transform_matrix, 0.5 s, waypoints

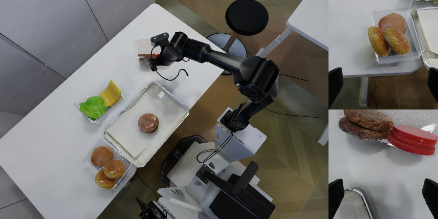R 424 -230 122, 36 -3 -93, -34 -93 -11, 95. L 95 289 168, 80 3 -61, 0 -100 -6, 100. Camera 161 42 759, 16 -18 -97, -73 -68 1
right matrix: 0.868 -0.340 0.362 0.424 -0.355 -0.934 -0.027 -0.230 0.347 -0.105 -0.932 0.122; gripper: 0.095
left matrix: 0.606 -0.004 0.795 0.095 -0.047 -0.998 0.031 0.289 0.794 -0.056 -0.606 0.168; gripper: 0.100

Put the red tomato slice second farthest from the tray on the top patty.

right matrix: 0.751 -0.616 0.237 0.472 -0.598 -0.787 -0.149 -0.296 0.278 -0.030 -0.960 0.115; gripper: 0.085
